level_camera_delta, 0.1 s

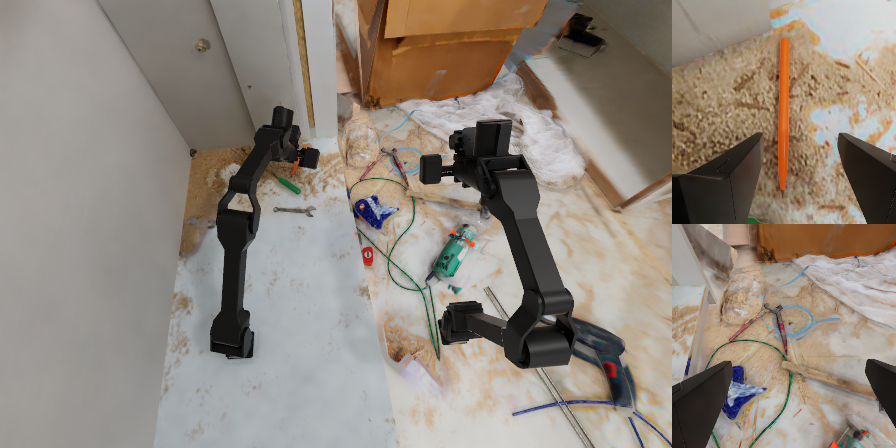R 262 582 467, -6 65 76, 100 0 9, 86. L -152 805 663, 13 88 46, 96 0 -27, 47. Camera 951, -2 89 46, 100 2 0

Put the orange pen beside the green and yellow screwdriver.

R500500500500500500501 L489499504501500499501
